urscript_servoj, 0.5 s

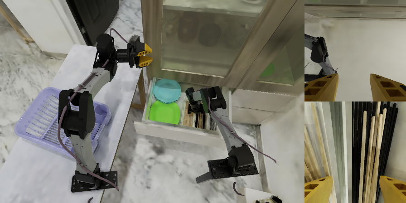R joints 6 188 125 -32 18 22, 431 -309 -344, -4 -32 -95, -24 -92 32, 63. L joints -16 120 94 30 80 -95, 440 19 291, -9 -100 0, 3 0 100, 42. Camera -87 43 860, 47 -2 -88, -9 -100 -2
servoj([0.1122, 3.2791, 2.1805, -0.5589, 0.3220, 0.3809]) # right
rq_move(83) # right
servoj([-0.2755, 2.0948, 1.6326, 0.5217, 1.3920, -1.6592]) # left
rq_move(140) # left

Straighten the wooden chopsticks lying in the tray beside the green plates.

servoj([0.1346, 3.2769, 2.1762, -0.5607, 0.2983, 0.3789]) # right
rq_move(85) # right
